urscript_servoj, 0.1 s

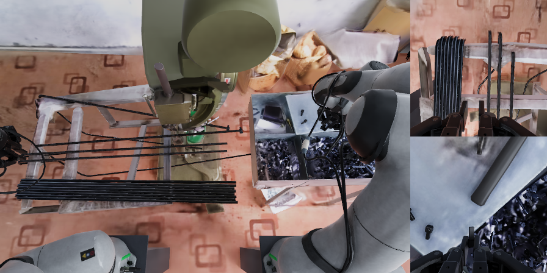R joints -11 28 -11 -124 12 145 7, 492 -506 170, -9 5 -100, -61 -79 1, 12. L joints 19 -16 21 -151 7 135 -59, 313 570 344, 0 -1 -100, 100 6 0, 19. Camera 55 -19 1130, 38 0 -92, 0 -100 0
servoj([-0.1857, 0.4954, -0.1930, -2.1680, 0.2079, 2.5374, 0.1160]) # right
rq_move(221) # right
servoj([0.3401, -0.2834, 0.3689, -2.6314, 0.1308, 2.3480, -1.0312]) # left
rq_move(202) # left

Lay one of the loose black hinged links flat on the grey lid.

servoj([-0.0682, 0.5704, -0.2737, -2.0554, 0.1503, 2.4861, 0.3704]) # right
rq_move(254) # right
